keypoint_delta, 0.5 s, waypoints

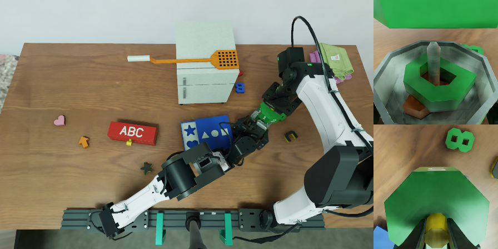R 313 647 302, 15 98 11, 72 -3 -69, 16. L 287 764 278, 62 23 75, 77 1 -64, 89. Camera 794, 1 94 34, 100 -1 0

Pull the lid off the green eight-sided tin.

R598504509517500487489501502 L488481486502508496494512502
